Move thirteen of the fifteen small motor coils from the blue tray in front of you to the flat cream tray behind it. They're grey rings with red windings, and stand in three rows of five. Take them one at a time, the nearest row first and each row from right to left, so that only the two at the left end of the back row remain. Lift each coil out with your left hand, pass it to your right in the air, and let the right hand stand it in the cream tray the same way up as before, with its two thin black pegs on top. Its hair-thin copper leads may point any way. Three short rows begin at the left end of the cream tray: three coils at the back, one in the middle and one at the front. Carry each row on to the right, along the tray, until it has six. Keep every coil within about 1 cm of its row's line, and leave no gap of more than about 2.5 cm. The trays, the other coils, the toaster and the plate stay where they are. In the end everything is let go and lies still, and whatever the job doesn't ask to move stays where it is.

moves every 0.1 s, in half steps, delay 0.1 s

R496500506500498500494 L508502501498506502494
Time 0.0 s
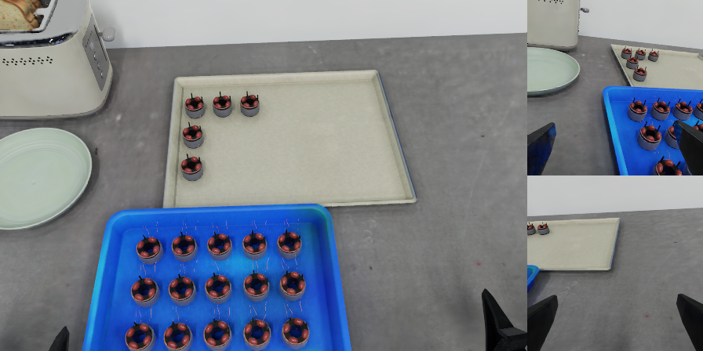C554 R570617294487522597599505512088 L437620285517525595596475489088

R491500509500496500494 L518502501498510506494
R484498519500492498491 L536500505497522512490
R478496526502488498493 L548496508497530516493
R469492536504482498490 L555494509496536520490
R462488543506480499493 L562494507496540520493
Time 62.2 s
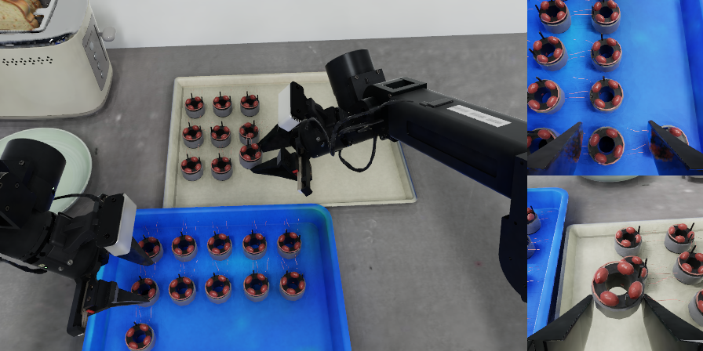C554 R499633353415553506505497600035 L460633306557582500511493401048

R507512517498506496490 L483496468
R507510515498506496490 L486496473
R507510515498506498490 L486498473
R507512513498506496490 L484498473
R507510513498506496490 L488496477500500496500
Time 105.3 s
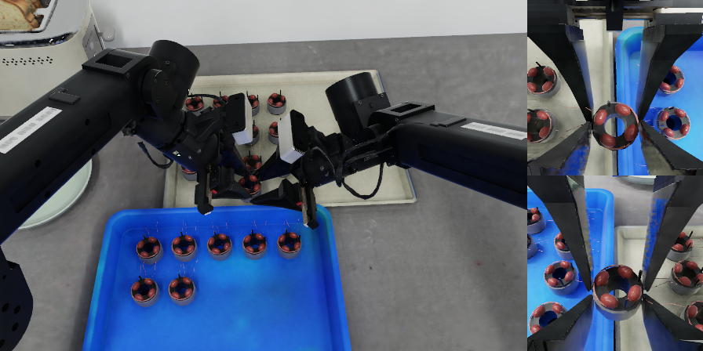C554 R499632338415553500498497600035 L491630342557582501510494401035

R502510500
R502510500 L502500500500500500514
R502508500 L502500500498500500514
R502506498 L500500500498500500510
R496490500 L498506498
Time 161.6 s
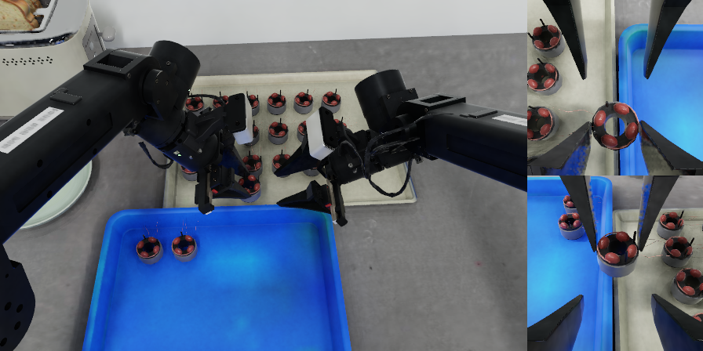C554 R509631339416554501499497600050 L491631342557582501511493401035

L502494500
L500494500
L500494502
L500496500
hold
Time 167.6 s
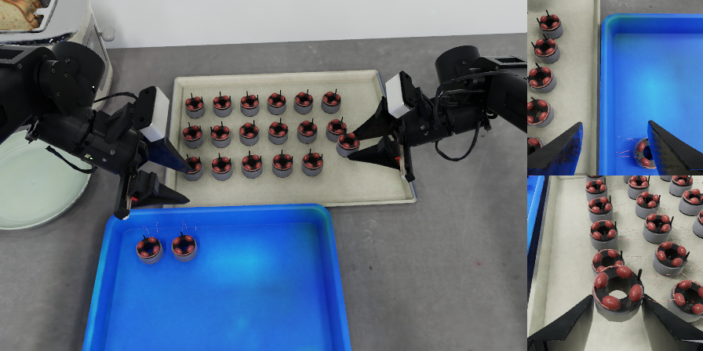C554 R537634360417554511511497599035 L472622336567574501509493401048

hold
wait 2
R498514500
R498528500
R498524500
R498522502
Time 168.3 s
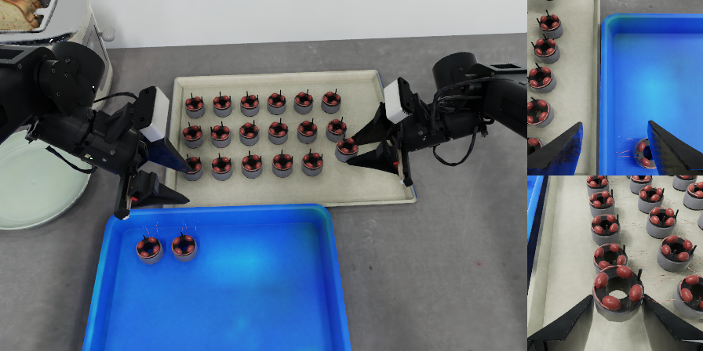C554 R537638360416554510511499599035 L472622336567574501509493401048

R500518504
R500522502
R500520502
R500516502
R500514502
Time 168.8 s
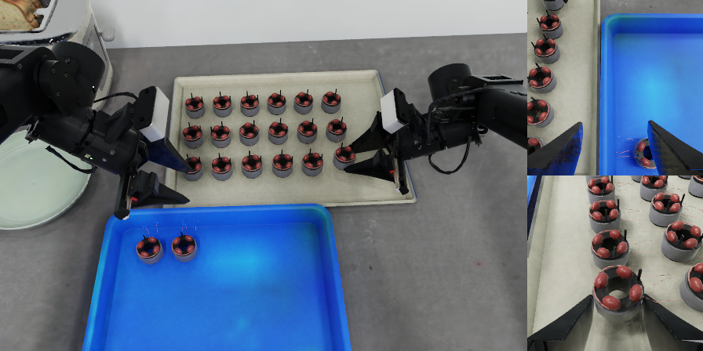C554 R537642360416554510511498599035 L472622336567574501509493401048

R500516502
R500516502
R500510502
R500504502
hold
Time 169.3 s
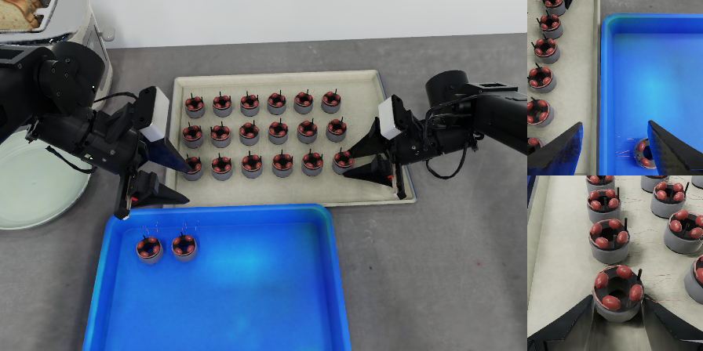C554 R537645360416554510511498599035 L472622336567574501509493401048

hold
hold
R500502500500500500516
R500502500500500500516
R500502500500500500512
hold
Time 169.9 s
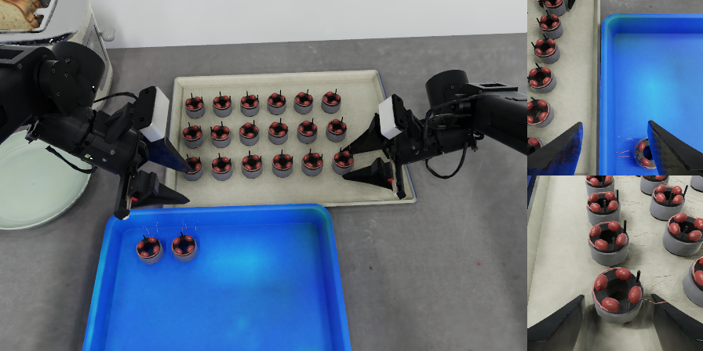C554 R536645360416553511511497599049 L472622336567574501509493401048

R506492499
R512480499
R526454498
R538432499
R552424498
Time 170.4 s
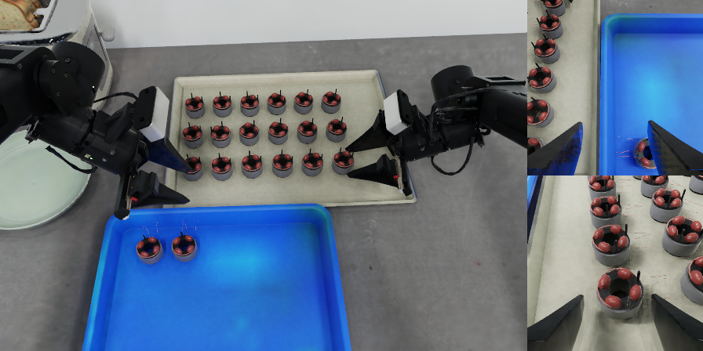C554 R539640360416554510511499599050 L472622336567574501509493401048

R561430493
R559448489
R551458488
R537470491
R527480492
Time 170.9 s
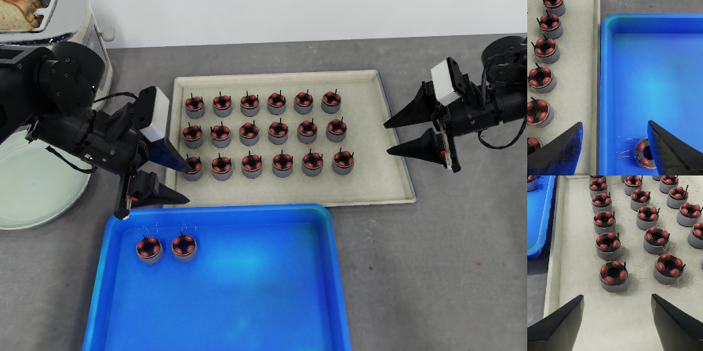C554 R551627360416553511511497599050 L472622336567574501509493401048

R515494493
R506498495
R502498496
hold
hold
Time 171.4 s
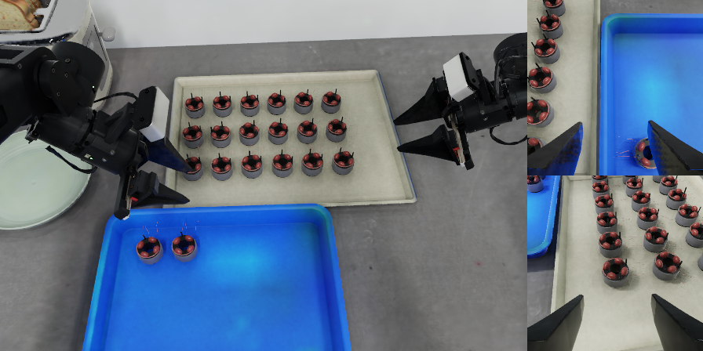C554 R554625359416553511511497599050 L472622336567574501509493401048

hold
hold
hold
hold
hold
hold
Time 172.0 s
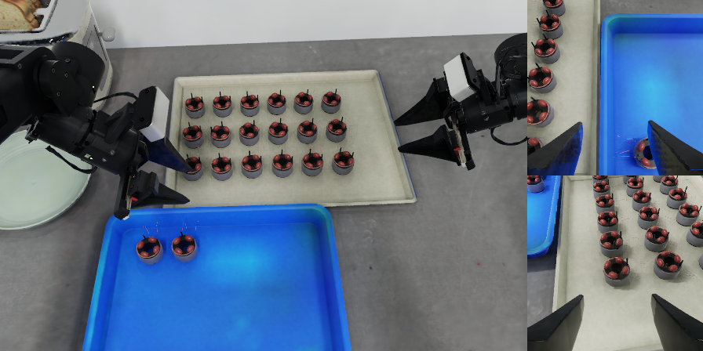C554 R554625359416553511511498599050 L472622336567574501509493401048

hold
hold
hold
hold
hold
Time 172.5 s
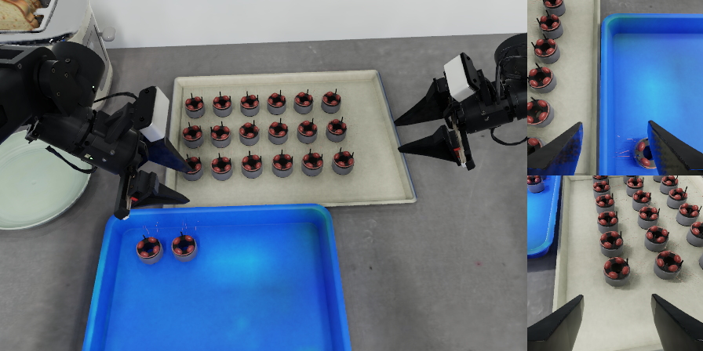C554 R554625359416553511511498599050 L472622336567574501509493401048

done
